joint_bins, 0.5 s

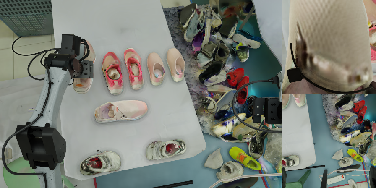R joints -12 77 98 -84 -6 -10, 276 -352 419, 47 0 -88, -1 -100 -1, 98. L joints -9 132 122 -60 -5 -4, 530 246 223, 37 3 -93, -5 -100 -6, 74. Camera 98 32 1052, 35 -3 -93, -7 -100 0

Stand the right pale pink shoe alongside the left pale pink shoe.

128 128 128 128 128 128 255 118 93 83 123 144 188 176
